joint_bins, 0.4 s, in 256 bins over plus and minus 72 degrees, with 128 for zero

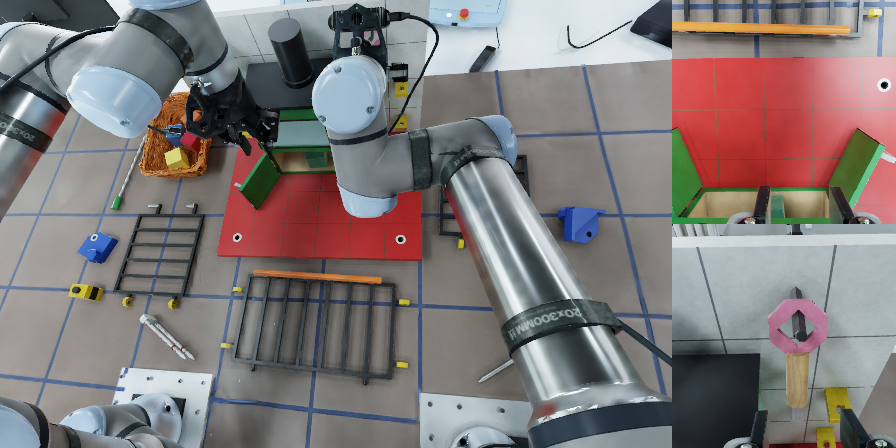R joints 102 -82 99 -158 -100 7, 674 -140 389, 77 -1 -64, 0 -100 1, 46. L joints -109 -105 -70 -96 91 -198, 527 64 366, 0 0 -100, -1 100 0, 38. Camera 160 -198 895, 37 18 -91, 7 -98 -16

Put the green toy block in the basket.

128 128 128 128 128 128 133 128 128 128 128 128 128 110
